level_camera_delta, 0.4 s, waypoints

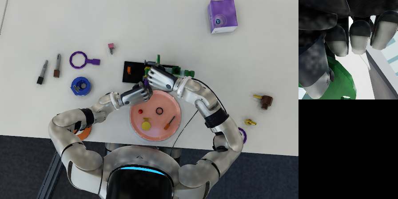R 27 769 193, -2 70 72, 99 10 -6, 9, tips -8 -87 121, -11 -109 121, -1 -82 78, 13 -84 73, 29 -88 66. L -15 868 157, 44 72 54, 89 -43 -16, 14, tips 22 78 130, 19 104 130, 20 80 83, 32 82 74, 44 86 63. Camera 899, 0 99 12, 100 0 0

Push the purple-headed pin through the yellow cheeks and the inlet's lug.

R500501499497501501491t500501500r500500500 L497501498500500500486t500500500i500500500
